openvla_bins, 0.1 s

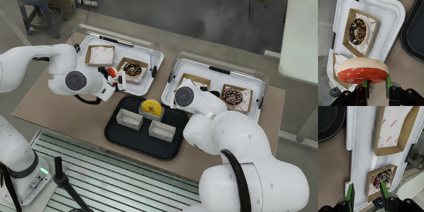R 207 -4 1241, 36 8 93, 12 -99 4, 49. L -224 -104 1296, 17 -5 98, 14 99 3, 33. Camera 1142, 0 -55 -84

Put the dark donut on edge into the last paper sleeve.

142 127 130 113 128 104 140 137 137 120 121 134 101 0
